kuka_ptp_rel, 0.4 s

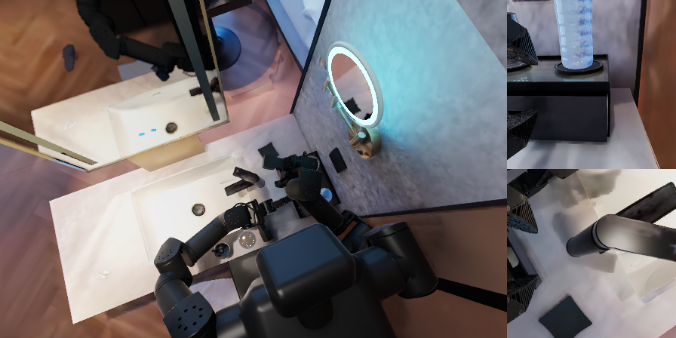R joints -1 -7 24 -114 80 56 96, 351 -127 138, 13 24 -96, 88 -47 0, 52. L joints -34 27 -88 -80 -66 -19 10, 238 -162 83, 0 -93 -38, 0 38 -93, 56. Camera 179 51 1207, 22 -8 -97, -36 -93 0

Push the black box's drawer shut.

R: GRIP(53.0)
L: PTP_REL {A1 0.00, A2 -0.55, A3 -0.04, A4 0.36, A5 0.05, A6 0.13, A7 -0.16}
